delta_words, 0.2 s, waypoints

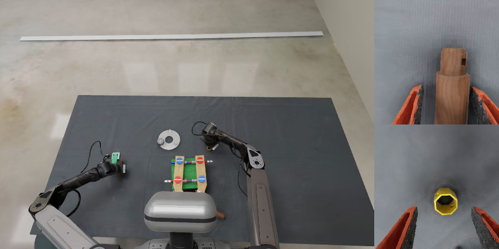R 109 1161 516, 9 99 11, 67 2 -74, 52. L -407 1193 388, -1 94 34, 100 1 2, 45. Camera 1212, -1 87 50, 100 2 0

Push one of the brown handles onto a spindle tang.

R right 1 down 14 near 1 tipaway 1 ccw 4 tipright 2 close 10 L right 4 down 3 away 2 tipaway 0 close 5
